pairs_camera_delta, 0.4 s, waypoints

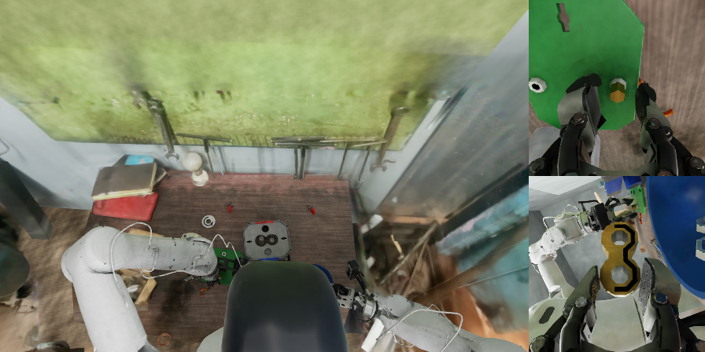R 184 381 1045, -93 -22 30, 4 74 67, 42. L -170 370 1142, 12 52 85, -12 85 -51, 34. Camera 1211, 2 -49 -87

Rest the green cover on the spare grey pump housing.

R: position x=+0 y=-4 z=+0 rotation rx=+45.3 ry=+11.2 rz=-14.1 grip=-42 | L: position x=+0 y=+3 z=+5 rotation rx=+0.0 ry=+0.0 rz=+0.0 grip=+1
